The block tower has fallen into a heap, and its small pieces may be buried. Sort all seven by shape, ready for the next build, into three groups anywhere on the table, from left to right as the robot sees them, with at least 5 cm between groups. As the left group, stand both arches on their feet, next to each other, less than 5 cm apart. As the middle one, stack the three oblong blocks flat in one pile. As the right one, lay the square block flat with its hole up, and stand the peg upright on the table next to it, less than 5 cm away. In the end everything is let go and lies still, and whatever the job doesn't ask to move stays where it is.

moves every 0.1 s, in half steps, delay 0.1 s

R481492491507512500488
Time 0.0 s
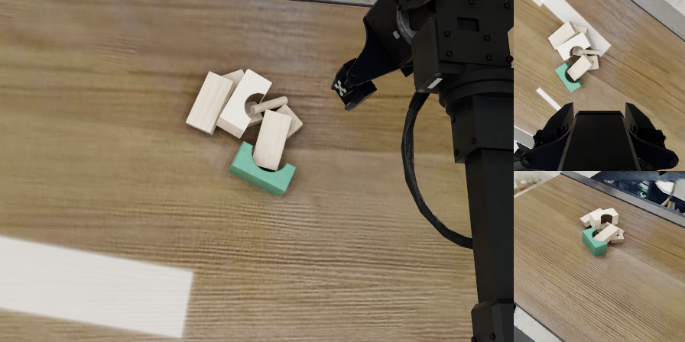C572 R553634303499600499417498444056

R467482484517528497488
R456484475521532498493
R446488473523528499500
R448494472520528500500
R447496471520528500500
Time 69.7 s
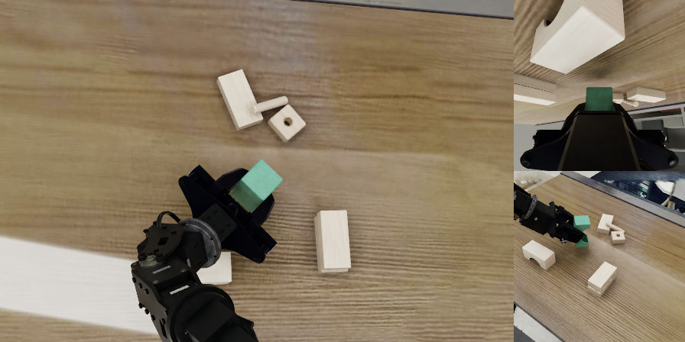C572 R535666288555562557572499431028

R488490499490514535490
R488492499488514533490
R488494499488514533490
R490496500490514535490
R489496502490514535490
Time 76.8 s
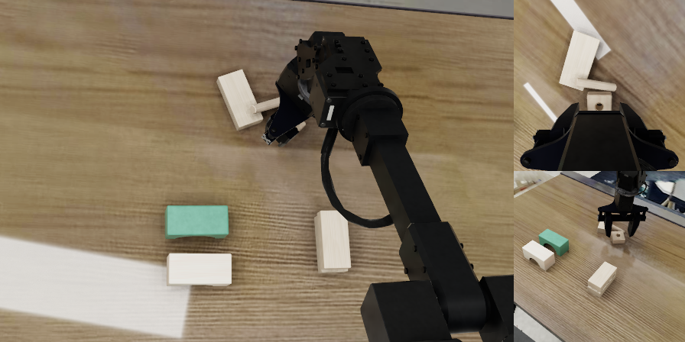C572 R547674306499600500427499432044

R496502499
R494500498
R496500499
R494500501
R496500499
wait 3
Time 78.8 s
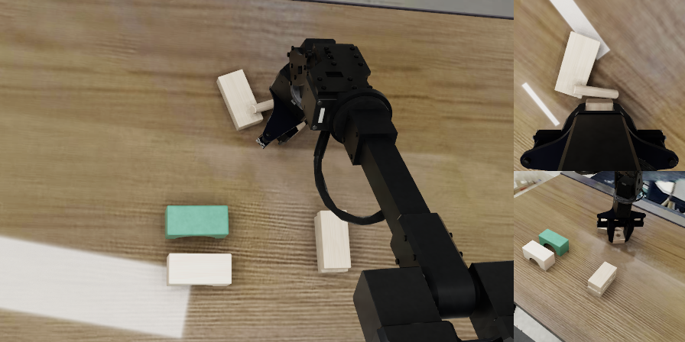C572 R546678306500600500427500432027

R502502501500500500489
R502488501
R501474506503500500490
R501462506
R502454504
R502456504
R501460506
R500472507
R501482508
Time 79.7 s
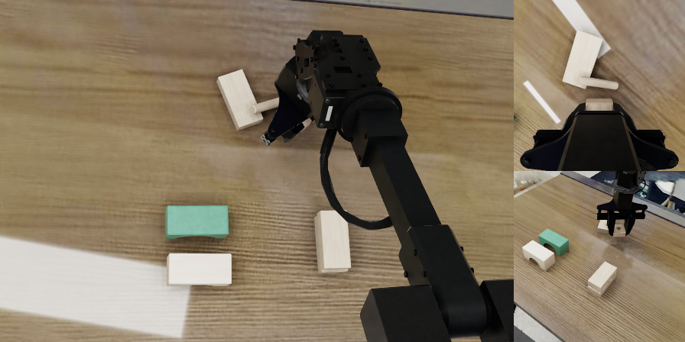C572 R546672306500600499427499432027

R501488506
R500488503
R502488504
R499490504
R502492504
R502494501
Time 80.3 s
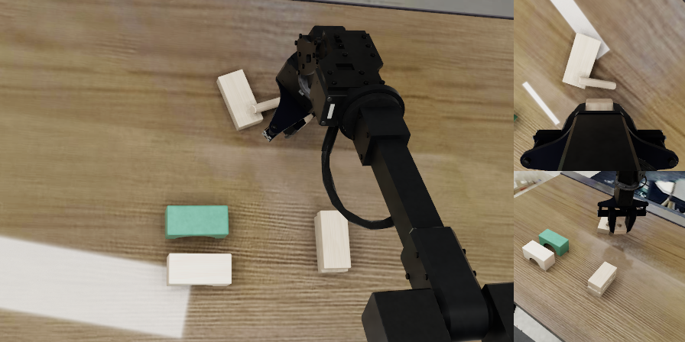C572 R546671306500600500427500432027

hold
hold
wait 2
R516496485500506500490
R532490469500510500490
R549492457500514500490
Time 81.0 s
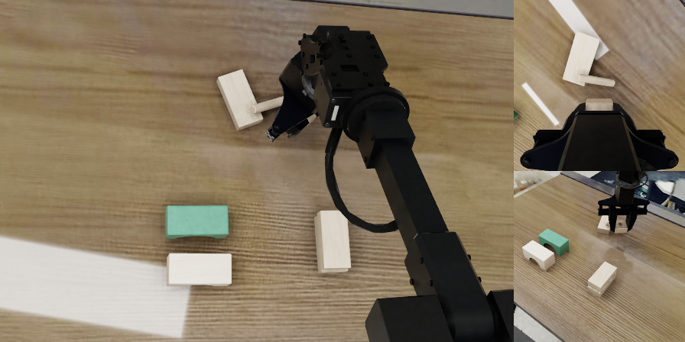C572 R548670305500600500426500433027

R557496453502518501490
R547498463502514501490
R548500461502516501490
R551502453500518503490
R547502455500516503490
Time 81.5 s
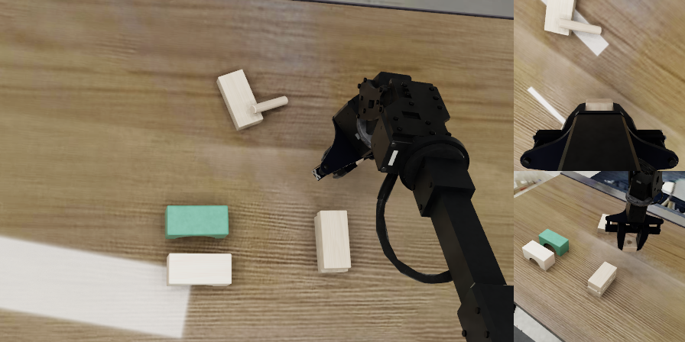C572 R558669296500600500419500441027

R552504459502516501490
R553506455502516501490
R550506455502516501490
R553506455502518501490
R555510451502518501490
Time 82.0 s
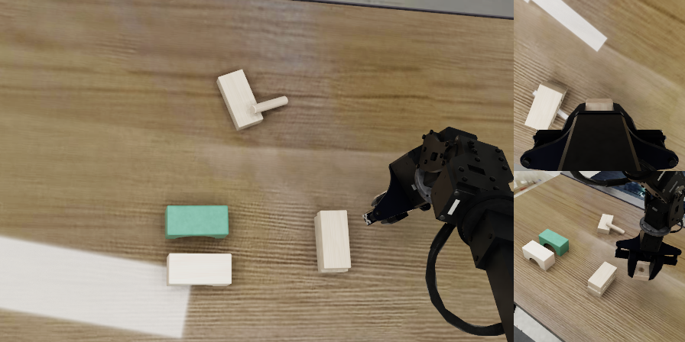C572 R572670283500600500412500452027

R550512455502518501490
R540516462500516503490
R532520469499512502490
R526520472499510502490
R521520475499508502490
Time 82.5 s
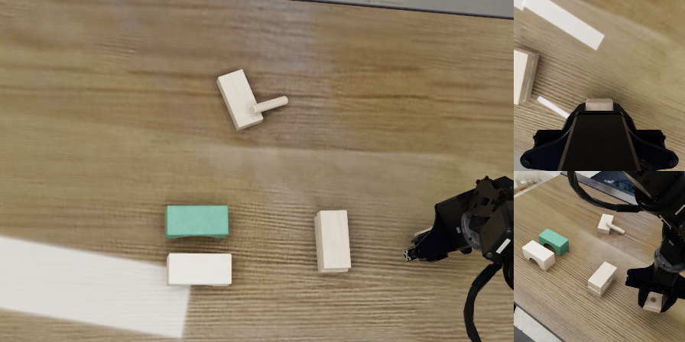C572 R583672275500600501407500463027

R513516482499508502490
R507518488
R501522491
R501524491
R499522492498502503490
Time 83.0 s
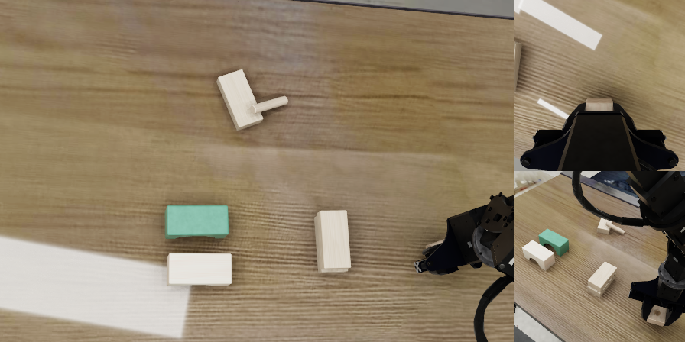C572 R586674272501600502406501466027

R499522492
R499522492499504502490
R498516493
R498512493
R498508496
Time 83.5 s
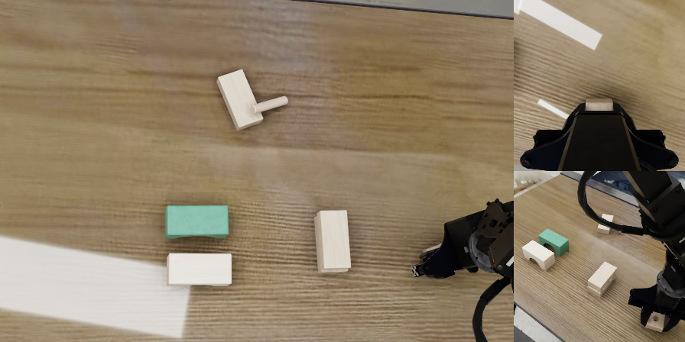C572 R587677272500600502406501467027

R496508495
R496508495
R496508495
R497506498
hold
hold
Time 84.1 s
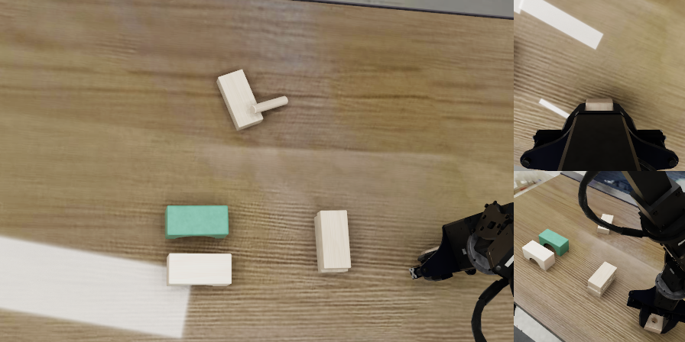C572 R586678271500600501406500467027

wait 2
R498504499
R500504500
R500504500499500502517
R498502499499500502517
R498502499500500500512
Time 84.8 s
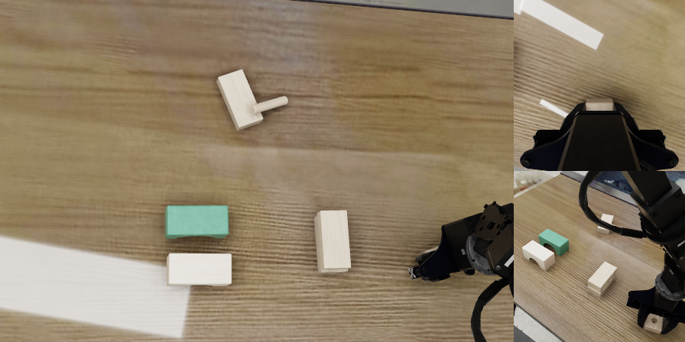C572 R586679271499600501405500468036

hold
hold
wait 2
R498478506501502498500
R497456510504506498500
R487450515508518496482
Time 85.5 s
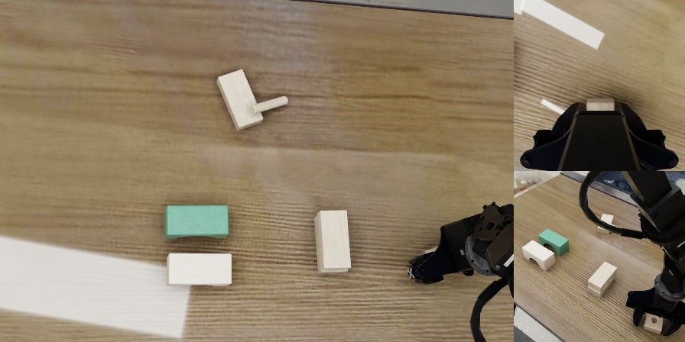C572 R586678271499600501405499469043

R476452519511526491482
R463462530514526491490
R454470539516526492500
R452476542516526495500
R451478546518524493500
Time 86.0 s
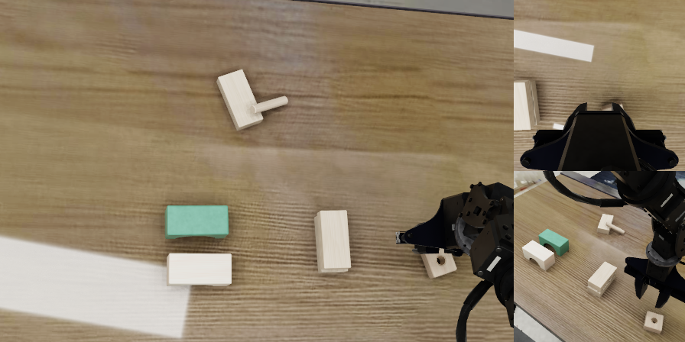C572 R579669277505599510400505499026

R448486544515526493500
R445492541514524495500
R445492544515524493500
R445492541515524493500
R443494540512524494500
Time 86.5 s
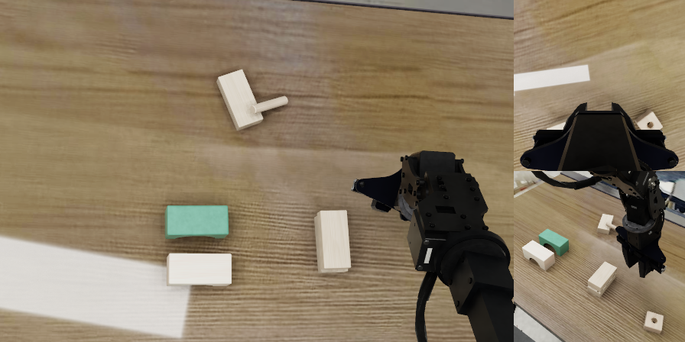C572 R569666285516597518405509531026

R443496537511524495500
R443498537512524494500
R444500536510526493500
R443500537510526493500
R443500537512526494500
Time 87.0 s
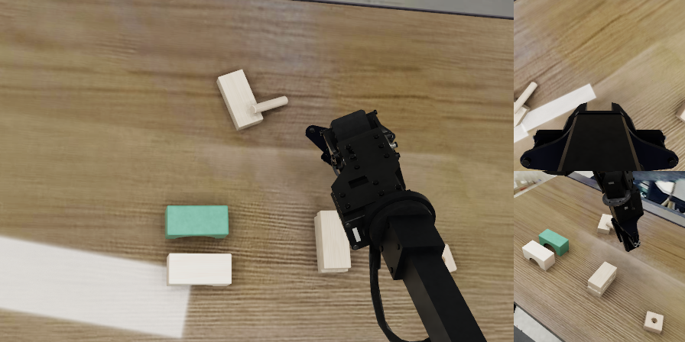C572 R557665295526594523420508559026

R444500536512526494500
R444500536512526494500
R443502537510526493500
R448504534510526493500
R462504522506512495500
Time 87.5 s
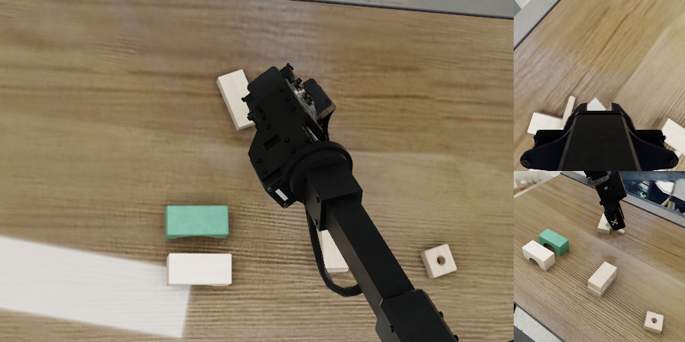C572 R547665303537590524439504579026

R470506518505510496500
R472504522508518496500
R475506521506516495500
R477506515505510496500
R489508509
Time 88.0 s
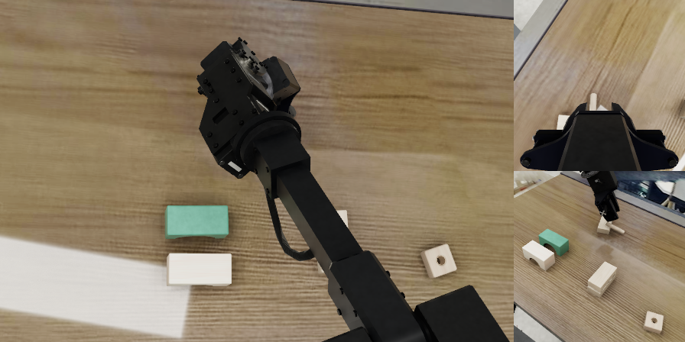C572 R540666309543587523453500588026

R498508506
R505510504
R506510505
R509512504500502500500
R505512504
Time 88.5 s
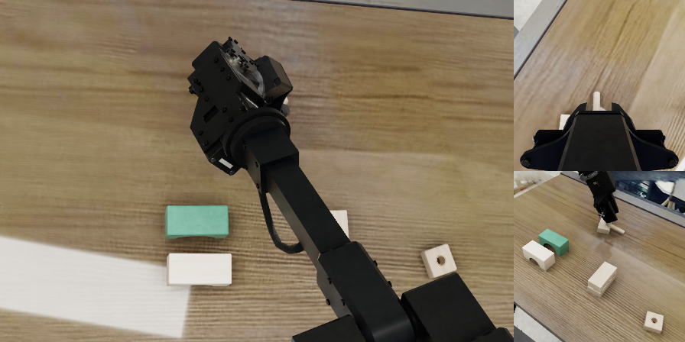C572 R539668310545587523454501589026

R505508504
R502500504
R502498504
hold
hold
hold
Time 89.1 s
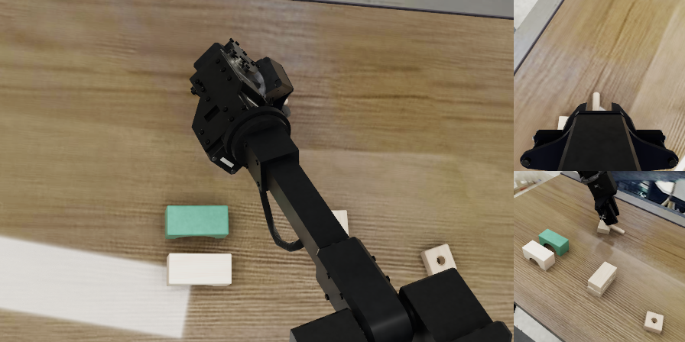C572 R540670310545587522454501589026

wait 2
R504508508
R511516515
R514524515
R517528510
R515522506
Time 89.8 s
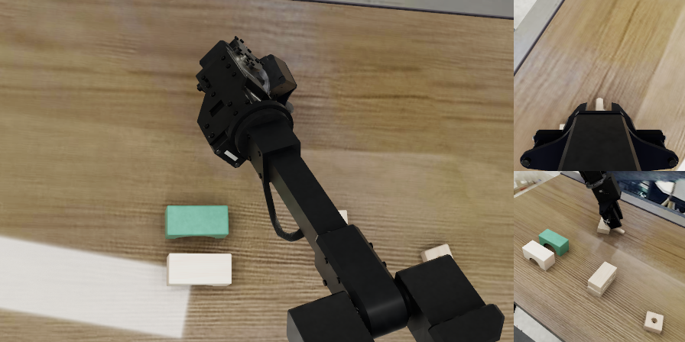C572 R542673312545587523454501589026

R512516504
R505508504
hold
R499500502502500501474
R499500502502500501474
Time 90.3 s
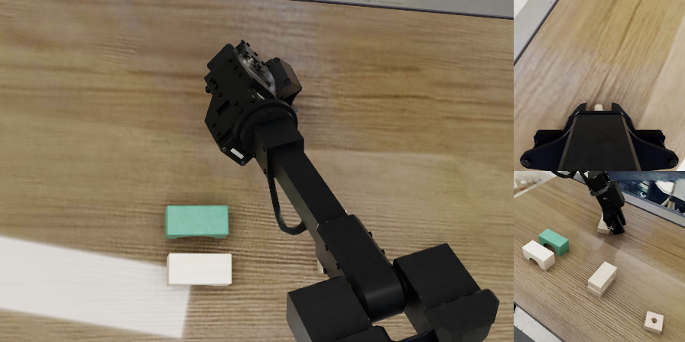C572 R543676313545587522454501589026

R500500500500500500488
R500498500500500500494
R500498500500500500494
R500500500500500500494
R500490497
R500478497499502502494
R500466497
R500458500
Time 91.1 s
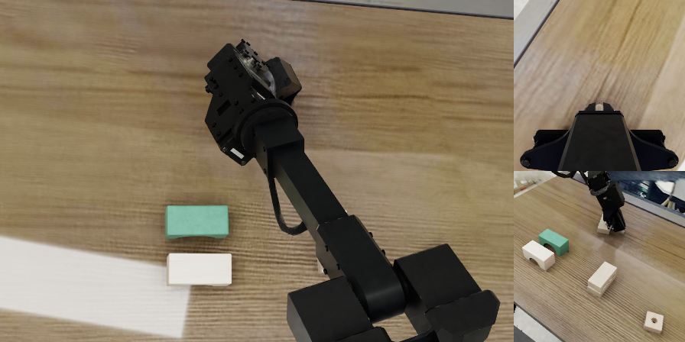C572 R543676313545587522454501589008

R499468502
R499484502
R500494500
R501494498
R498494499
R500494500
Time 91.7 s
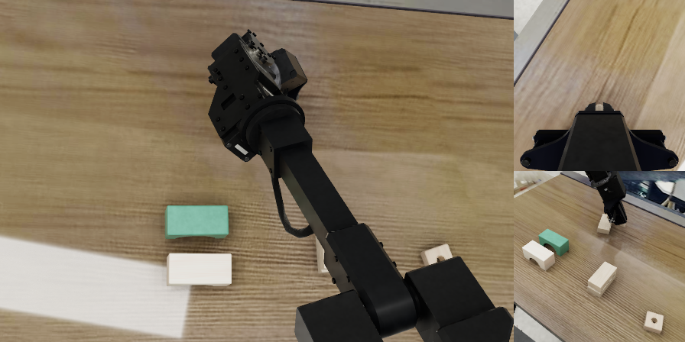C572 R543671313544587523455500589008

R500496500
hold
hold
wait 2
R516496485493498512493
R534492473488498526494
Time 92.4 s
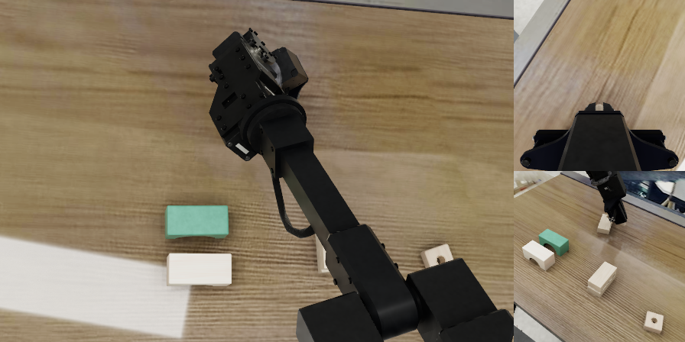C572 R543671312543588521454501589008

R554490467488504531493
R563494464486506532493
R563498462485506534494
R566498461485508531493
R566502461485508531493
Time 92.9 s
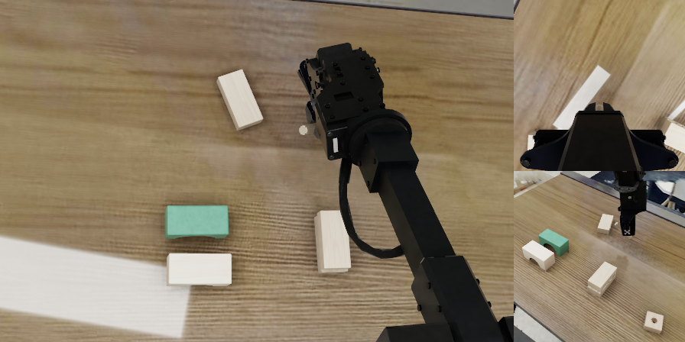C572 R552669305518598509452501588008

R563504462484508533493
R566508461482508531494
R565510466484508533493
R563510464484508533493
R563512462481508533493
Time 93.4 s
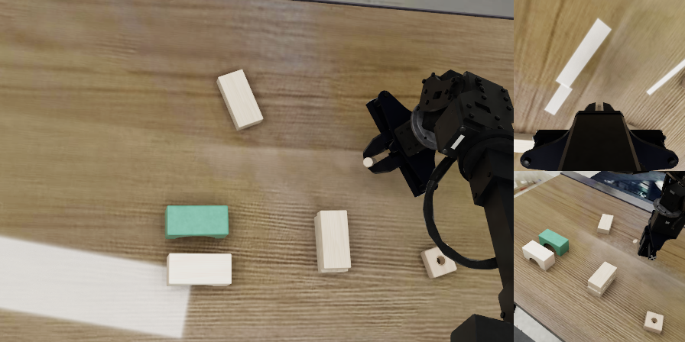C572 R565668296488599496453498588008

R563514462481506533493
R560516465482506531493
R539516477489506519494
R531516481491506516494
R527514480489502519494
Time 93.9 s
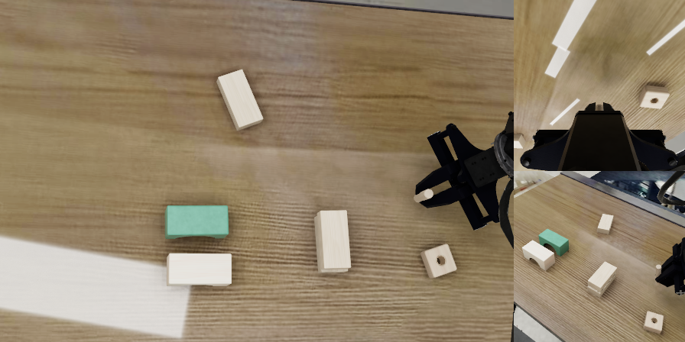C572 R579669287462591483455498589008

R529516481490502517494
R526516482492504514493
R517520487492504511493
R509520491494502508493
R505522494495500506494
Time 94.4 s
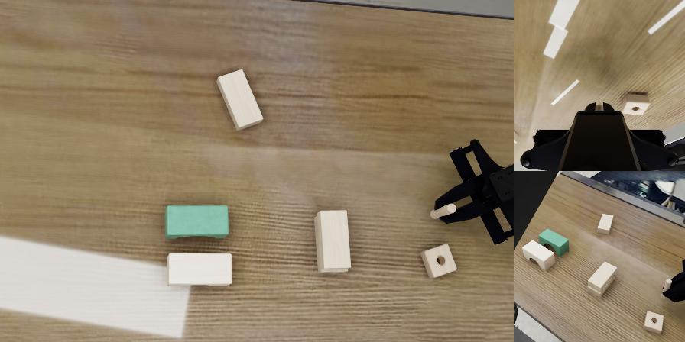C572 R584672284451584478456498590008

R504520495495500506493
R504520495495502506493
R505518494495502506493
R504514495
R500510497
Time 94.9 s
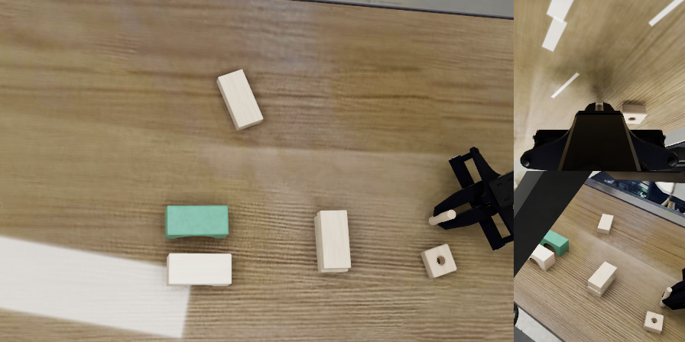C572 R585675283447581476457499590008

R498506499
R498504499
R498506499
R498506499
R498504499
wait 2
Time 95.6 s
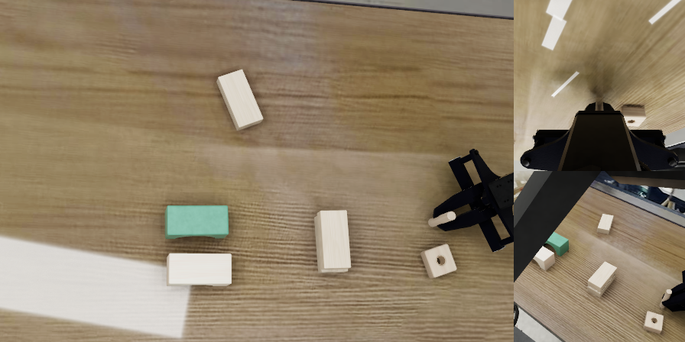C572 R586676283446581475457499590008

hold
R500504503
R500506503501500498493
R502506501501500498519
R500504500501500498519
R500502500500500500514
hold
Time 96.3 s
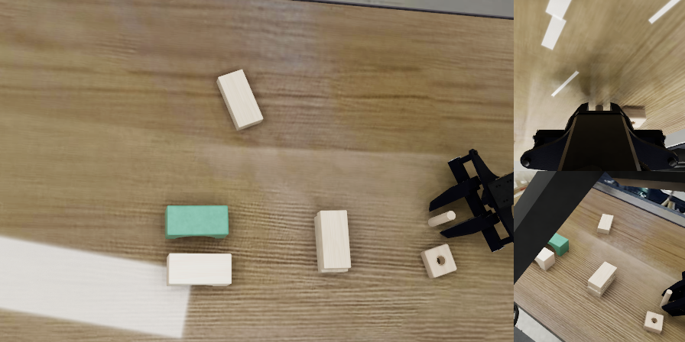C572 R586676283446581475457499590023

hold
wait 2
R509480501500500497500
R516460502
R511444513504490495500
R503436520509480494500
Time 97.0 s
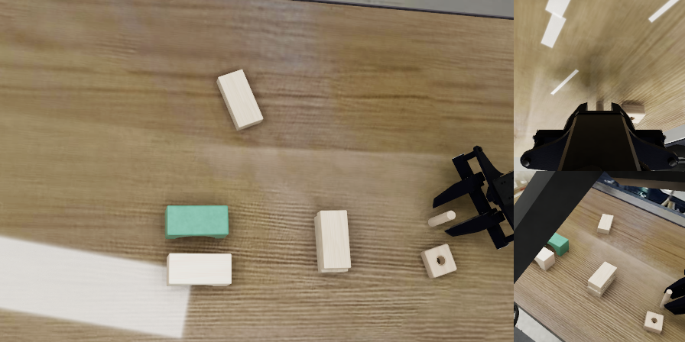C572 R586674283446580475456499590025

R479452525513470492519
R460472528516466492519
R444482533516462492510
R440484531516460492500
R438488527516460492500
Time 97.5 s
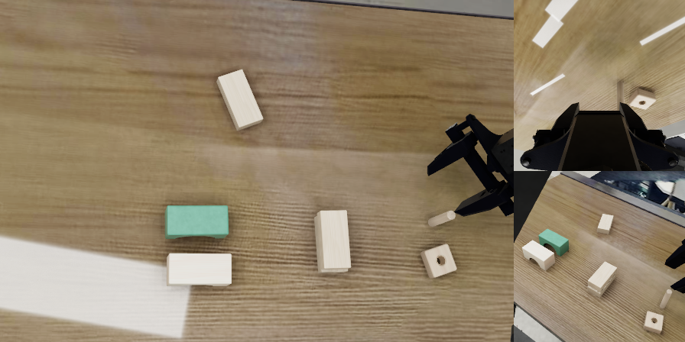C572 R583665288455585473438492578043

R438490527516460492500
R438490527516460492500
R438492524516460492500
R438494524515460493500
R438494524515460493500
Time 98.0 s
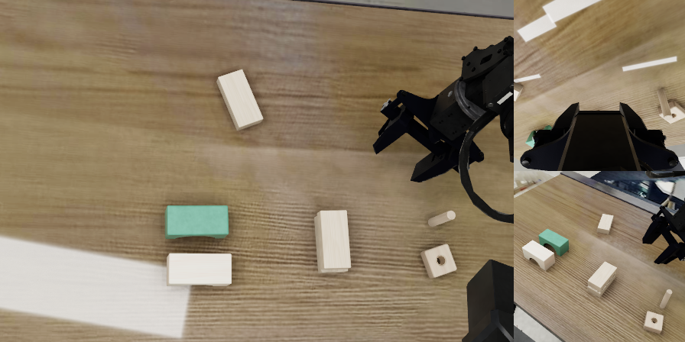C572 R568664295470592473414487550043

R438492527518462493500
R438490531520462493500
R439496530518460493500
R437502526515460493500
R437502526516462492500
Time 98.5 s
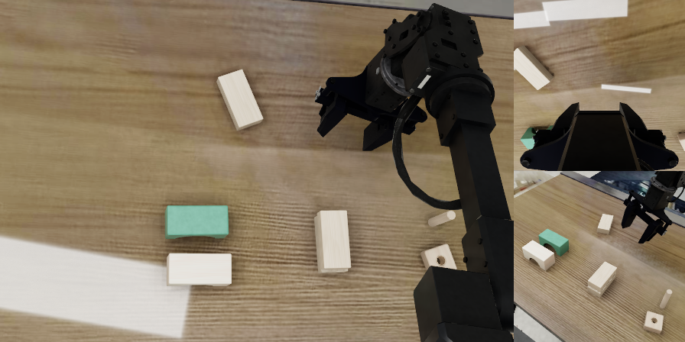C572 R555665301483596479403487519043

R437502526516462492500
R437504526516460492500
R437506526515460493500
R439512522515462493500
R443514520514466495500
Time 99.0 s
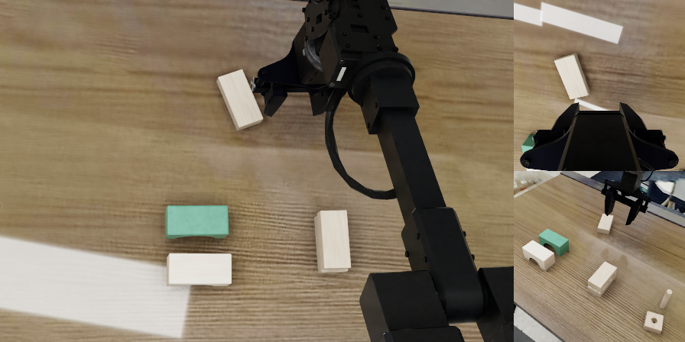C572 R543666308494599490401492485043

R459512512508476496500
R471516506506480495500
R479520505508480496500
R480520503505482496500
R483518500502486497500
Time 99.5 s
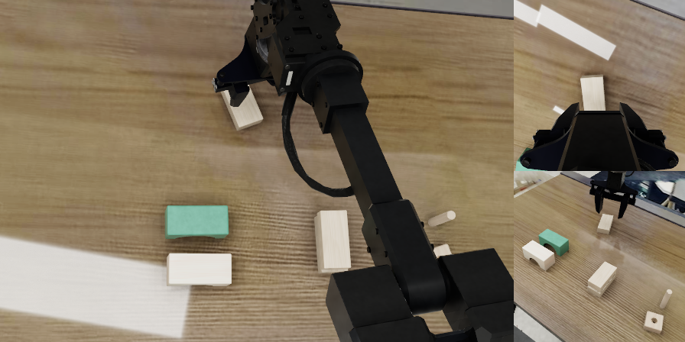C572 R535669312498600499406498466043

R487518498502488497500
R490514497501490498500
R494514495
R496516495
R495518494
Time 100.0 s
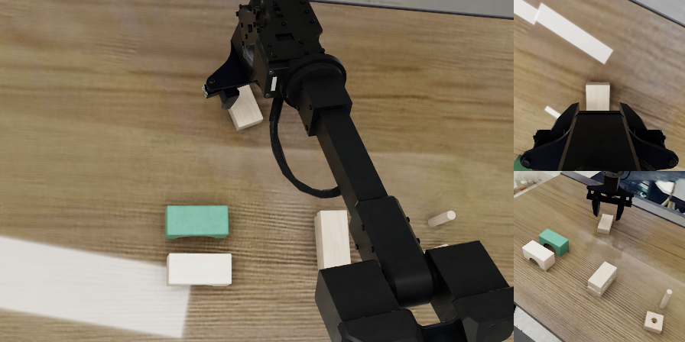C572 R534672313499600501408500460043

R496512495
R495506496
R495502496
R495502496
R495502496
R497500498
R495502496
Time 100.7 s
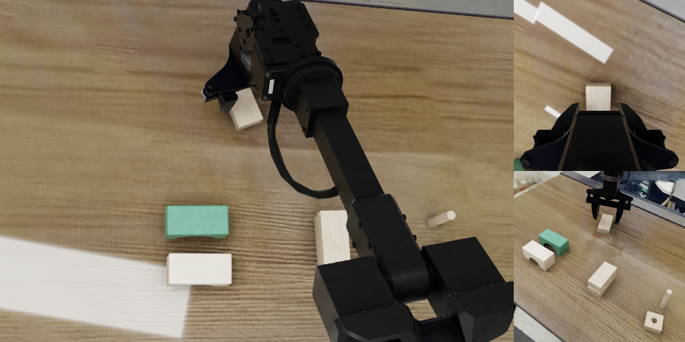C572 R534674312499600500408499460043

hold
hold
hold
hold
R503512500
R502522501
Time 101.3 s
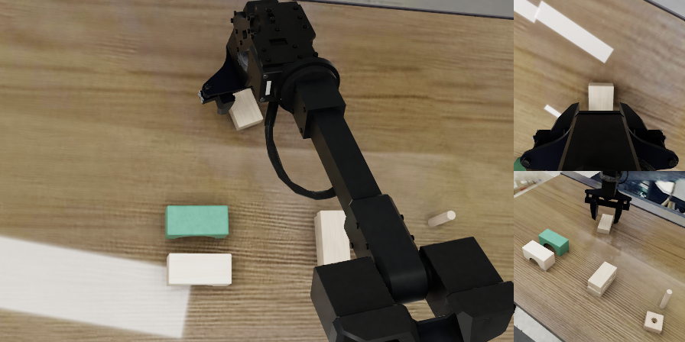C572 R533674312499600501409499459043

R503524500
R504522498
R503512500
R503504500
R503500500500502497472
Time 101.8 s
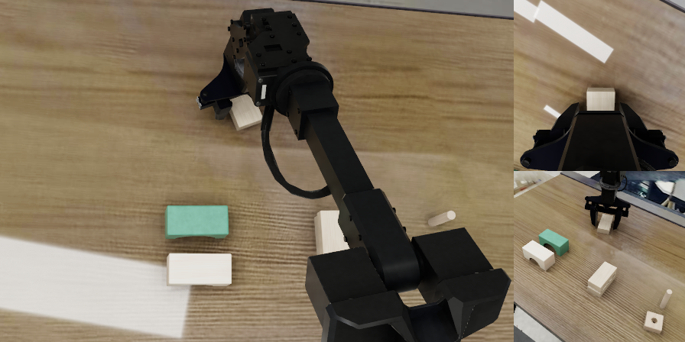C572 R533679312499600500409499459043

R503500500501500498472
R502498501500500500484
R500498503500502500490
R500500500500502500490
R500500500500502500490
R500486503
R499472504
R502462504
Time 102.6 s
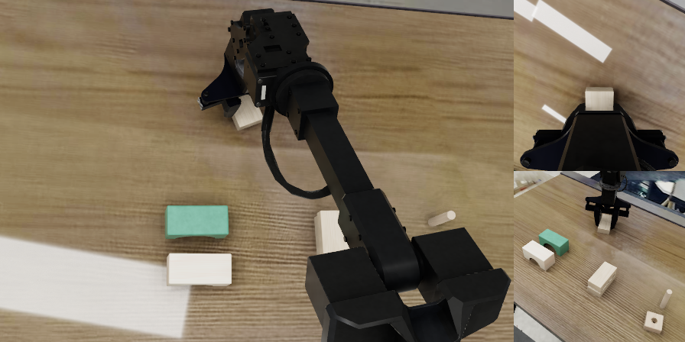C572 R534679312500600499409500459027

R502456504
R500466507
R501478508506502502490
R500488503
R503490502
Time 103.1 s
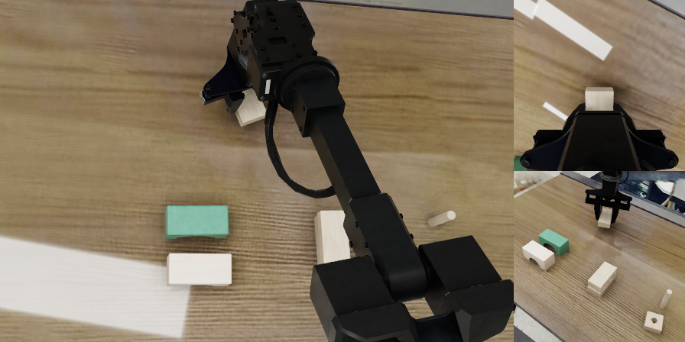C572 R534674312501600499409500459027

R502490504
R502492504
R500494503
R500496503
hold
